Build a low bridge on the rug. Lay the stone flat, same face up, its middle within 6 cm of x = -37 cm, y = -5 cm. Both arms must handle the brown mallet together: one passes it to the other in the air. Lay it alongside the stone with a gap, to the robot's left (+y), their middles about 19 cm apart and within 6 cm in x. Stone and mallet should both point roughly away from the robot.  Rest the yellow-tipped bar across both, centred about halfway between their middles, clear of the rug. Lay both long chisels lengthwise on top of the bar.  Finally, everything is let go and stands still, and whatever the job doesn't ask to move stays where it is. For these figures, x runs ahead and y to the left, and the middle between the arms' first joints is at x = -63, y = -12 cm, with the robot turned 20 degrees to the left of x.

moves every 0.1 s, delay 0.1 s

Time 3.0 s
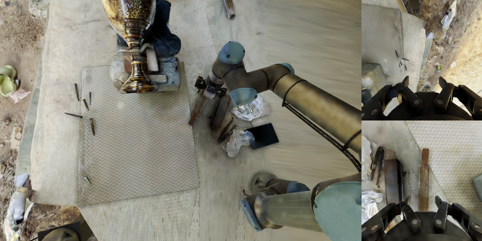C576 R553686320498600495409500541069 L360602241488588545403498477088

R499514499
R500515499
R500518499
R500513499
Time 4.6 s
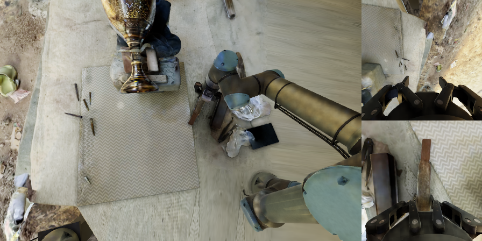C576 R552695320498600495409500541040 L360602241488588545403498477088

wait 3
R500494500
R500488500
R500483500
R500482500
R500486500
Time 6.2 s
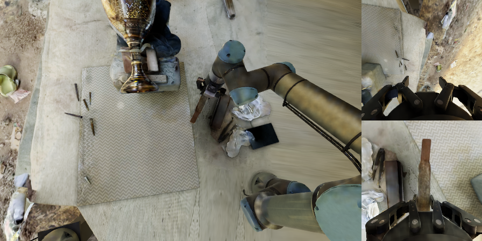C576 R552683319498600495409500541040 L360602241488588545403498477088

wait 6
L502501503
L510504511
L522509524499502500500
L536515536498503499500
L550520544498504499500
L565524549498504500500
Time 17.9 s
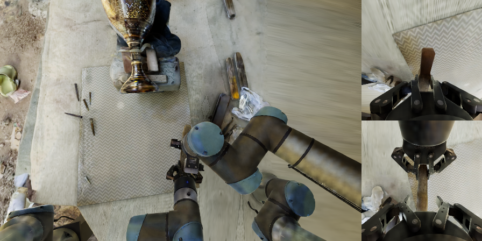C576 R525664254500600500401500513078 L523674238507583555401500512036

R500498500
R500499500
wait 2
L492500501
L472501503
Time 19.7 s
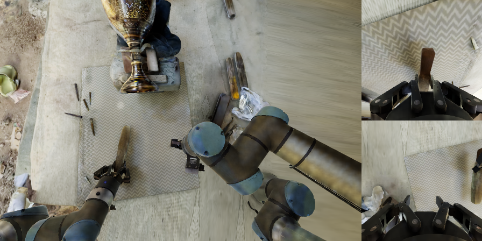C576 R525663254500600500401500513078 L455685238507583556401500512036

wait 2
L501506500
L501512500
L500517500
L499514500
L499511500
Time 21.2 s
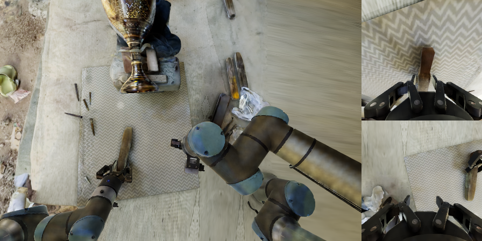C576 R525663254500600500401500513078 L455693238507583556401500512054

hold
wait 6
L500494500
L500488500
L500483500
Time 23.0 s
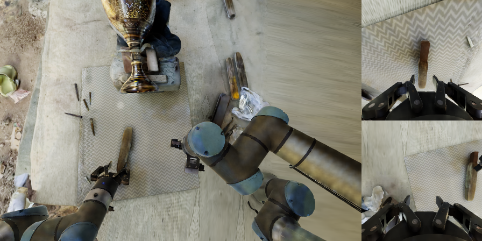C576 R525663254500600500401500513078 L455681238507583556401500512056

hold
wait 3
L501499502
L501498508498498501500
L501496519496496503500
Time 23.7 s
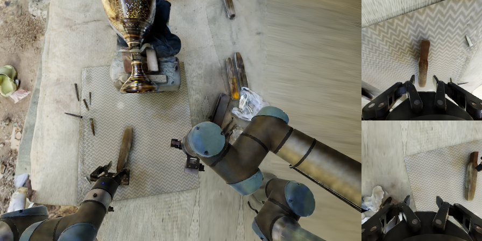C576 R525663254500600500401500513078 L455680238507583555401500512056

L500494531493494504500
L497493543492493504500
L492494554490491503500
L486496566490491502500
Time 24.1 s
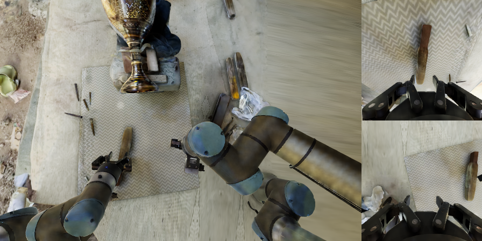C576 R525663254500600500401500513078 L455678250500587548400497505056

L477499577489490500500
L465502587489490499500
L452506592489490497500
L438509594490490496500
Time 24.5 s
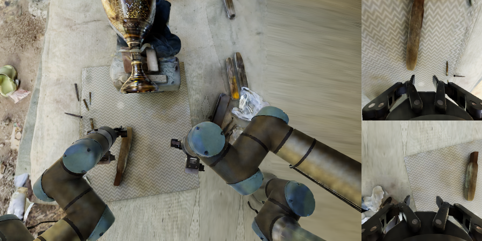C576 R525663254500600500401500513078 L446677278494593536400497493056

L426513590491491495500
L417515583492491494500
L413517572494492494500
L415516560496493494500
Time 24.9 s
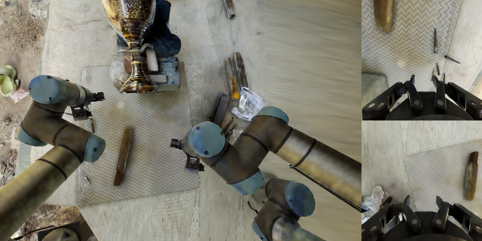C576 R525663254500600500401500513078 L419682310497597525402502481056

L423515547498494495500
L439512533498496496500
L461508519499497497500
L483504507
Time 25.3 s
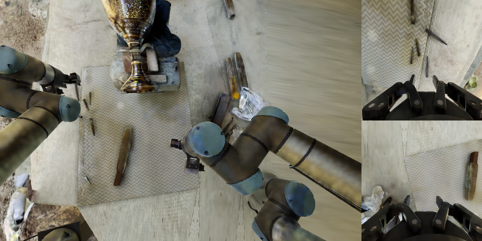C576 R525663254500600500401500513078 L393686327502598522404507474056

L496502501
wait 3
R503502506
R511507519499502500500
R522514538498504501500
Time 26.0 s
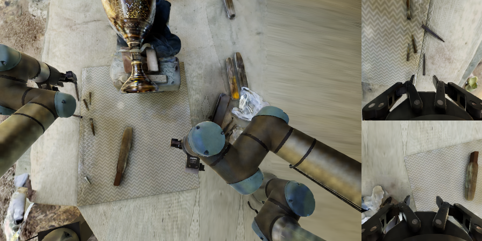C576 R525664255500600500401500513078 L391687328503598522404508474056

R535521555497506502500
R548525565497507503500
R559528569498508503500
R567529567498508504500
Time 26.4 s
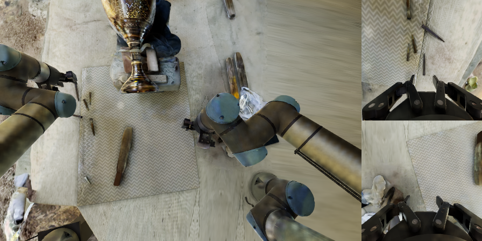C576 R539671275497600497402498520078 L391687328503598522404508474056

R571528560498508504500
R570525551499508505500
R564522539500507504500
R551518528500506503500
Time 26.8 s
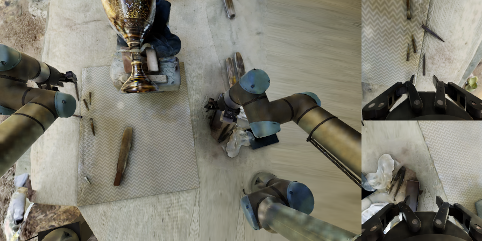C576 R564680296491600496405493530078 L391687328503598521404508474056

R533512516500504502500
R514505507
R504502501
hold
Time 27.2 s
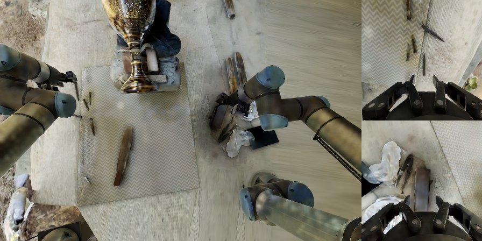C576 R575684302489599497407490534078 L391687328502598521404508474056

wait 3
R500506500
R499512500500501499500
R499517500500502499500
R499514500
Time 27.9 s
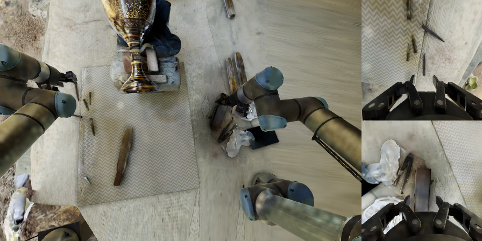C576 R575686302489599497407490535078 L391687328502598521404508474056

R500514499
R500515499
R500518499500501500500
R500514500
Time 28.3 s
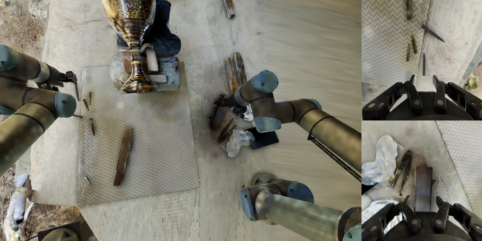C576 R575691302489599498407491536078 L391687328502598521404508474056

R500510500
R500508500
R500508499
R500507499
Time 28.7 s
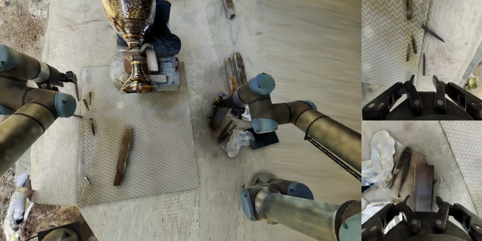C576 R575695302489599498407491537078 L391687328502598521404508474056

R500504499499500499460
R500502500499500499460
R499501500499500500460
R499500501500500500460
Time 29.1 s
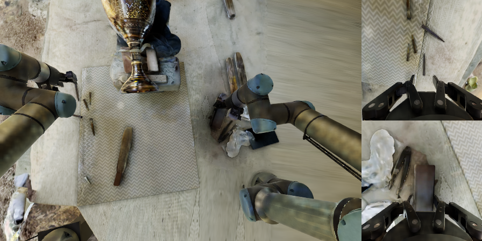C576 R575696302490599497407492537060 L391687328502598521404508474056

R499501500500500500460
R500501500500500500460
R500501500500500500460
hold
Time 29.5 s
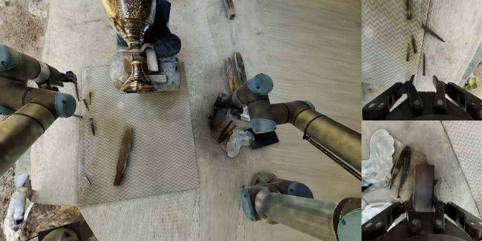C576 R575696302490599498407491537057 L391687328502598521404508474056

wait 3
R500495500
R500489500
R499483500
R499480502
R499484502
R500484502
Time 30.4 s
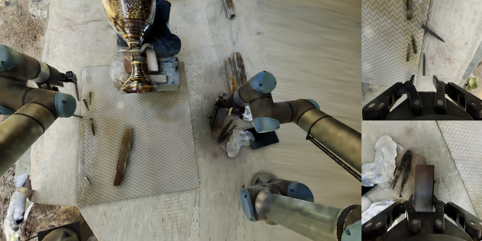C576 R575691301490599497407492537057 L391687328502598521404508474056

R500484502
R500481502
R499481502
R499485503
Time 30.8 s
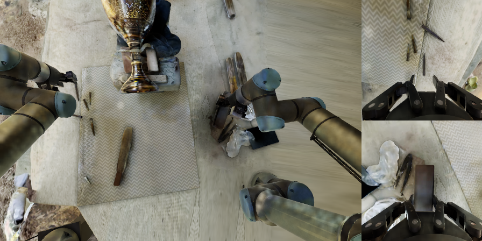C576 R575686301490599497407492537057 L391687328502598521404508474056

R500491503
R500496502
R500497501
R500498501
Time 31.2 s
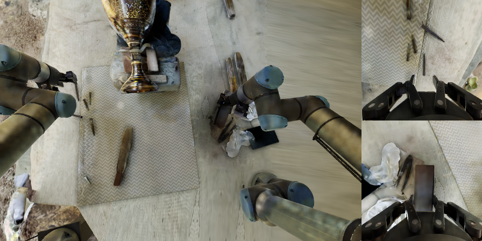C576 R575684301490599497407492537057 L391687328502598521404508474056

R500498502
R500498502
R500498501
R500498501
R500498501
R500499502
R500499501
R500499501
hold
R496499500
R484499496500499500490
R466499490499497499490
R449499483499495497490
R436500474498494496490
R426500464499493495490
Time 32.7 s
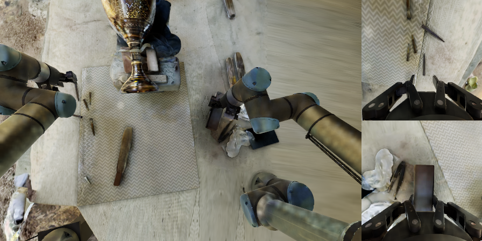C576 R562683297492600496406494533057 L391687328502598521404508474056

R420501454499493495490
R417501444500492495490
R419502435500492495490
R425503429501492495490
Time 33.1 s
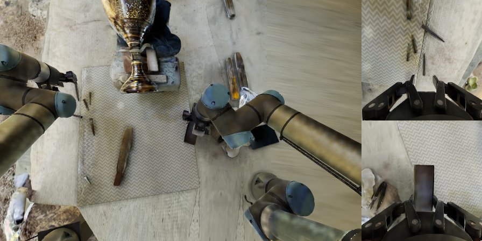C576 R533684279499600494403500524057 L391687328502598521404508474056

R434503427502493495490
R444503429502493496490
R455503436502494497490
R468503449502495497490
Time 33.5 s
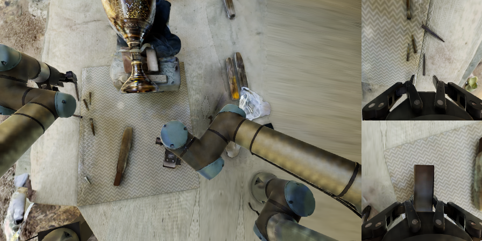C576 R510685254505600497401505515057 L391687328502598521404508474056

R481502468502498498490
R491500487
R497500497
hold
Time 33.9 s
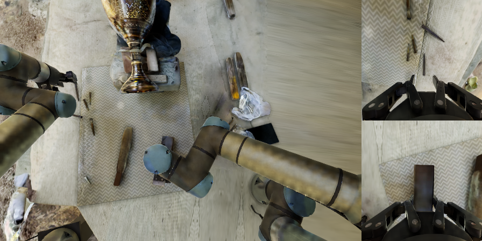C576 R504685243507600499401507513057 L391687328502598521404508474056

hold
hold
R500506500
R500512501
R500517500
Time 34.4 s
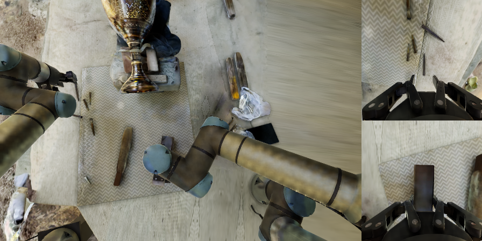C576 R503686243507600499401507513057 L391687328502598521404508474056

R500514500
R501511500
R501509500
R501508500
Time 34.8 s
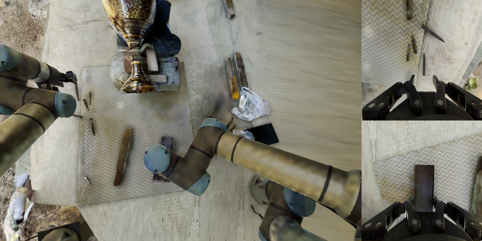C576 R503691243507600499401507513057 L391687328502598521404508474056

R501506500
R501504500500500500519
R501502500500500500519
R501501500500500500519
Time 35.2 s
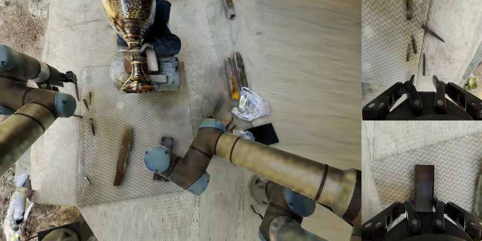C576 R503693243507600499401507513059 L391687328502598521404508474056

R501501500500500500515
hold
hold
hold
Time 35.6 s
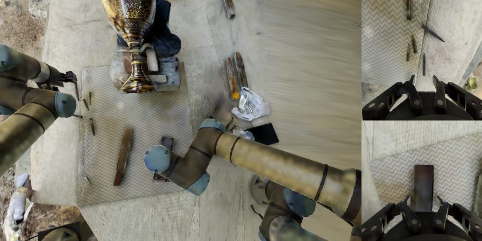C576 R503693243507600499401507513076 L391687328502598521404508474056

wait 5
R500494500
R500488500
R500482500
R499481500
R499487500
R499487500
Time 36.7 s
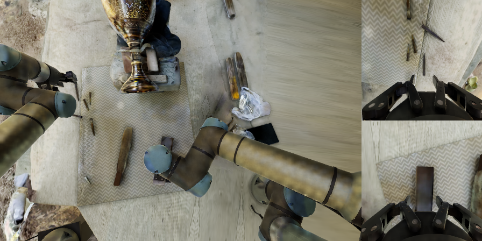C576 R504688242507600499401507513076 L391687328502598521404508474056

R499486500
R499482501
R499483500
R499488500
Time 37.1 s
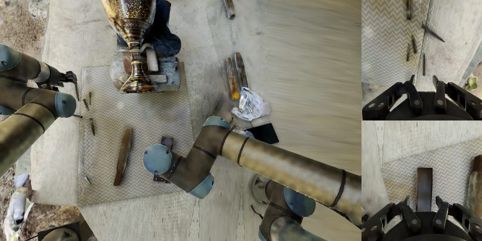C576 R504683243507600499401507513076 L391687328502598521404508474056

R499493500
R499498500
hold
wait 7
R502500506
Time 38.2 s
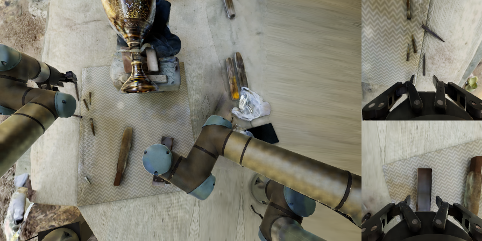C576 R504681243507600499401507513076 L391687328502598521404508474056

R509500520499499500500
R521499541499498501500
R534499559499497501500
R545499571499496502500
R554500576499496502500
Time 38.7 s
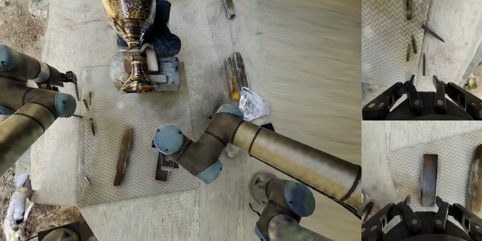C576 R512680258506600498401506510076 L391687328502598521404508474056

R562500575500496502500
R566500569500496502500
R566500561500496502500
R560501549500497501500
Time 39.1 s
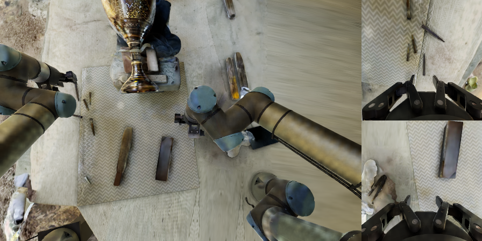C576 R533680284503600498400503505076 L391687328502598521404508474056

R549501535500498501500
R532501521
R515501509
R503501502
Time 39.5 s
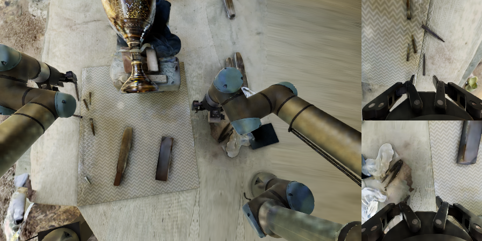C576 R549680297502600498400502502076 L391687328502598521404508474056

hold
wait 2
R504501508500499500500
R515503530500498501500
R533505561500496501500
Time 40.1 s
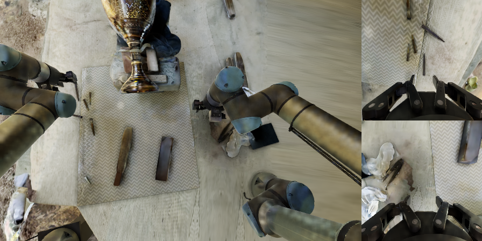C576 R550680299502600498400502501076 L391687328502598521404508474056

R553508586499495502500
R571510598499495502500
R584513597499495503500
R588515586500495503500
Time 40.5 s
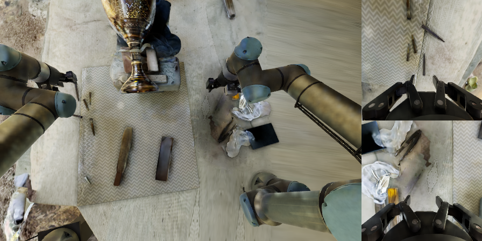C576 R570682328500600498400499496076 L391687328502598521404508474056

R579514566500496502500
R555510541
R526505518
R507502504
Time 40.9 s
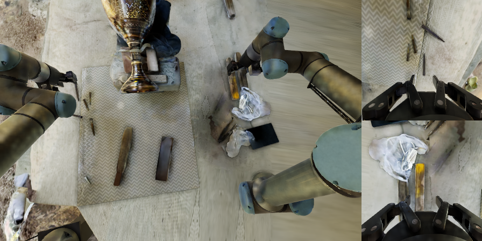C576 R595686350497600498400497491076 L391687328502598521404508474056

hold
hold
hold
R501507500500500500483
R501513500501500500483
